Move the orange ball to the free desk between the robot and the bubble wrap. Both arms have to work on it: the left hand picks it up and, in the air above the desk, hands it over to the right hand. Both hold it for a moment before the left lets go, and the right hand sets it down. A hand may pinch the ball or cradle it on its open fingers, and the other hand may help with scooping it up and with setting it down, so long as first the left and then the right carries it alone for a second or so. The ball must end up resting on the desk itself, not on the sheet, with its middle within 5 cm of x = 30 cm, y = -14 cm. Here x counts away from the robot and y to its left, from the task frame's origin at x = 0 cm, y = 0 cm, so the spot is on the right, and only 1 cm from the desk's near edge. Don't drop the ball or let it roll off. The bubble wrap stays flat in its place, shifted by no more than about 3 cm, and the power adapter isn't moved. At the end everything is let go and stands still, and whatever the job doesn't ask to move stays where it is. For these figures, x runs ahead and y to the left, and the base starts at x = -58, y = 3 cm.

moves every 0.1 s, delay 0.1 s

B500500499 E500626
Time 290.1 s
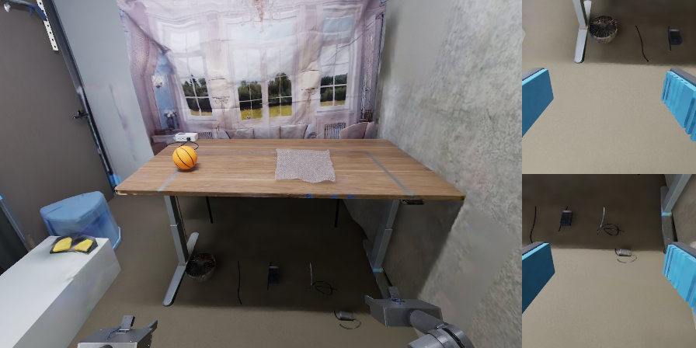C527 R593676368501568573600500499075e598636247 L403688355498565576600503500074e400639233 E500529

R496498502 L500498501 E500626
R496498502 L500498501 E500583
R498499501 L500497502 E500523
R498499501 L500497502
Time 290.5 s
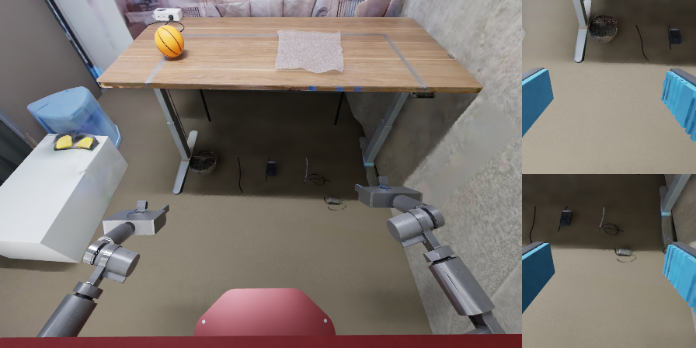C552 R592667364501568573600500499075e598627244 L403679351498566576600503501074e400629229 E500551

R498499501 L500498501
R499493501e500493500 L500492501e501493500
R499486500e500486500 L500485501e500486500
R499482500e500482500 L500481500e500482500
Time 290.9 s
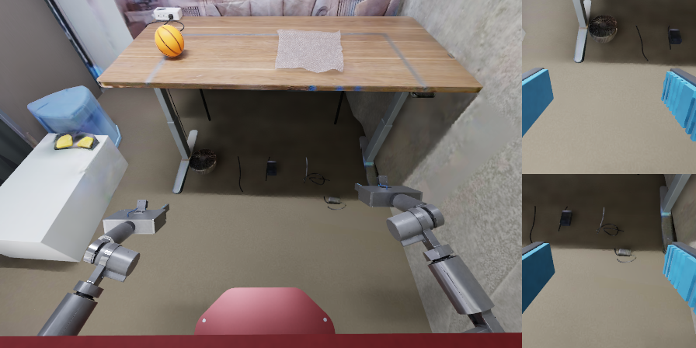C552 R592667364501568573600500499075e598627244 L403679351498566575600503501074e400629229 E500551

R500482500e500482500 L500481500e500482500
R500482500e500482500 L500482500e500482500
R500482500e500482500 L500482501e500482500
R499481500e499482500 L500481501e500482500
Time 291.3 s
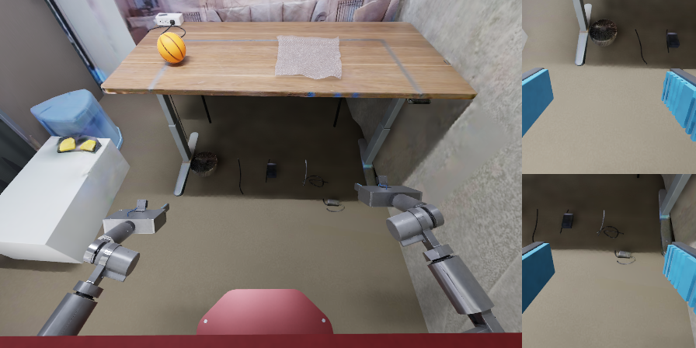C552 R592667364501568573600500499075e598627244 L403679351498565576600503501074e400629229 E500551

R499481501e499482501 L500481500e500482500
R500482501e500482501 L500482500e500483500
R500482500e500482500 L500482500e501483500
R500482500e500482500 L500481500e501482500
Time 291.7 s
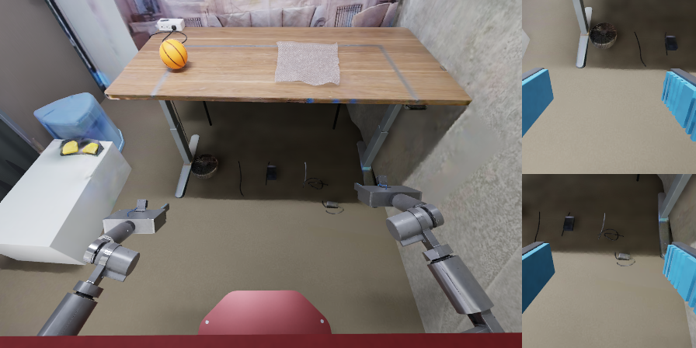C552 R592667364500568573600500499075e598627244 L403679351498565576600503501074e400629229 E500551

R500482500e500482500 L500481500e500482500
R500482500e500482500 L500482500e500482500
R499482500e500482500 L500482501e500482500
R499482500e500482500 L500482501e500482500
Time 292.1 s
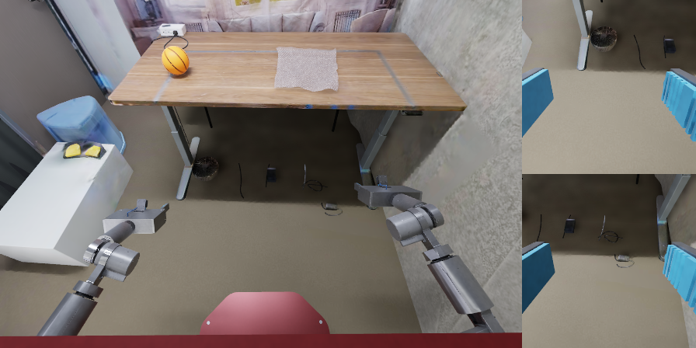C552 R592667364500568573600500499075e598627244 L403678351498565576600503500074e400629229 E500551

R500482500e500482500 L500482500e500482500
R500482500e500482500 L500481500e500482500
R500482500e500482500 L500481500e500482500
R500482500e500482500 L500482500e500482500
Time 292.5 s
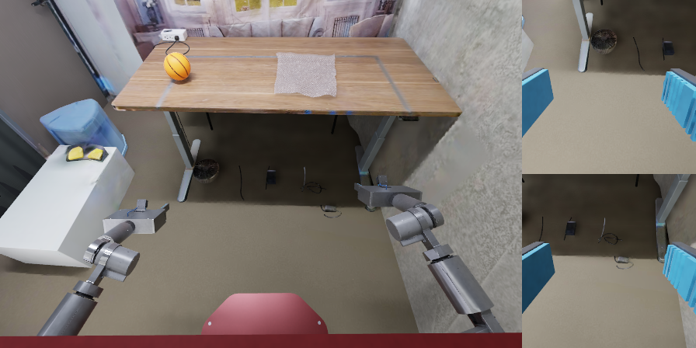C552 R592667364500568573600500499075e598627244 L403679351498565576600503500074e400629229 E500551

R499482500e500482500 L500482500e500482500
R499482500e500482500 L500481501e500482500
R500482500e500482500 L500481501e500482500
R500487500e500487500 L500487500e500488500
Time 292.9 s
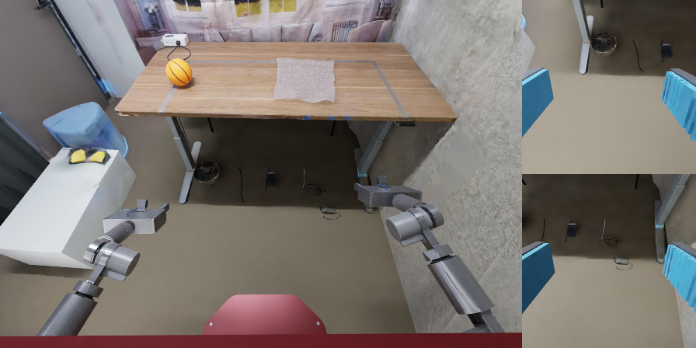C552 R592667364500568573600500499075e598627244 L403679351498565576600503501074e400630229 E500551

R500494500e500495500 L500494500e500495500
Re499498500 Le501498500
Re499498500 Le501498500
Re500498500 Le500498500
Re500498500 Le500498500
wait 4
R500497503501500500500e500499501
R501489509505502500500e500499501
R503478517509503501500e499499502
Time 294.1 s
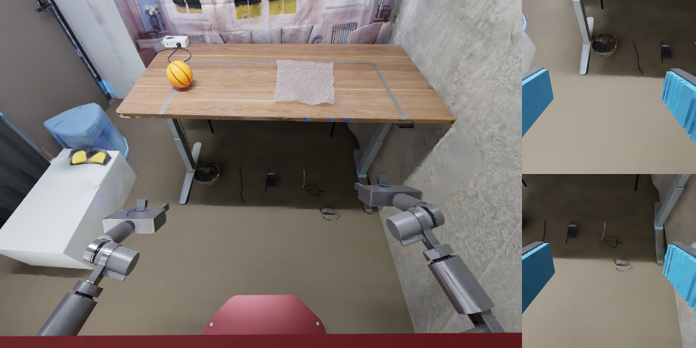C552 R592666365501566575600501498075e598627244 L403678351498565576600503501074e400629229 E500551

R502467524513503501500e499499503
R500456529518503502500e500499503
R494448530521502503500e500499503
R487440529523500503500e499498504
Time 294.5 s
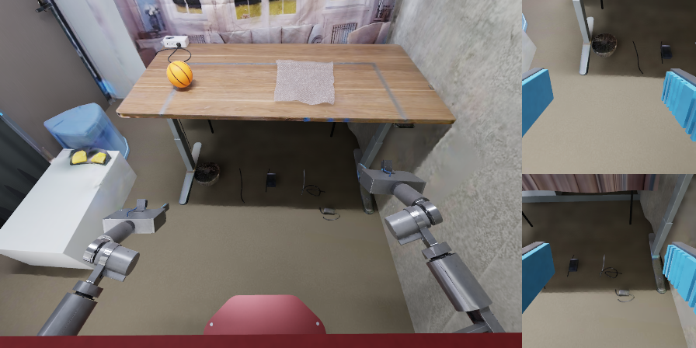C552 R592650376503548588600505494075e598626245 L403678351498565576600503501074e400629229 E500551

R477434525524496504500e499498505
R466431519524491504500e499498505
R455432511523487504500e499498506
R443438502521483505500e499498506
